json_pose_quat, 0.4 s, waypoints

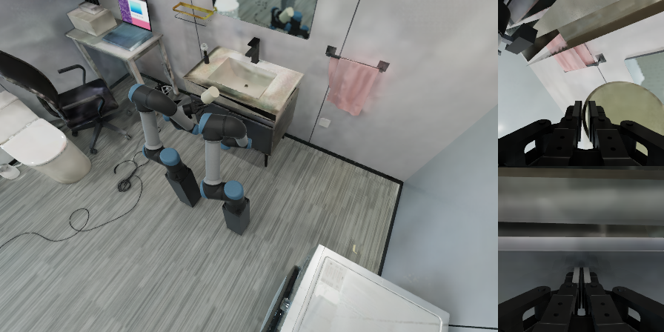R 570 38 308, 82 1 -58, 2 -100 1, 1. L 412 221 536, 68 -72 14, 58 65 49, 7. Camera -499 -637 1674, 46 26 -85, 49 -87 0
{"right": {"position": [0.570, 0.038, 0.308], "rotation": [0.002, -0.888, -0.012, -0.459], "gripper": 0.001}, "left": {"position": [0.412, 0.221, 0.536], "rotation": [0.747, 0.405, 0.516, -0.107], "gripper": 0.007}}

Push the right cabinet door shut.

{"right": {"position": [0.573, 0.038, 0.307], "rotation": [0.000, -0.888, -0.009, -0.459], "gripper": 0.000}, "left": {"rotation": [0.747, 0.405, 0.517, -0.107], "gripper": 0.000}}
